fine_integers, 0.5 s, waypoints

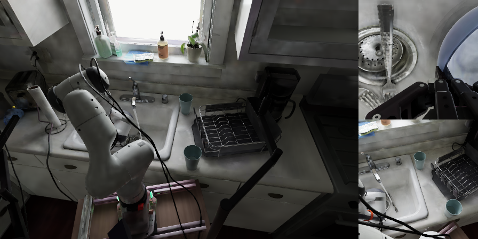R 536 112 66, 34 -3 -94, 63 75 20, 4. Camera -383 -137 1094, 69 -12 -72, -17 -98 0
53638,11160,6609,9924,26214,1340,354

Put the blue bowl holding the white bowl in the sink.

54066,11288,4409,9799,26118,1367,0
